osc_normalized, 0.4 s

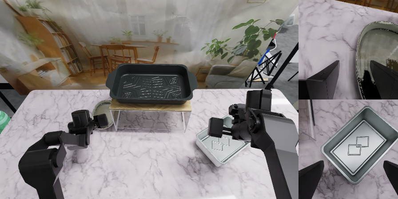R 321 -302 210, 48 -11 -87, -22 -98 0, 84. L 521 305 16, 84 14 -52, 23 -97 11, 44. Camera 12 -13 721, 68 1 -73, 1 -100 -1

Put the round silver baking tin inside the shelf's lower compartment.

[0.000, 0.000, 0.000, 0.000, 0.000, 0.000, -0.98, 0.004, -0.004, 0.007, 0.001, -0.007, -0.003, 1.00]
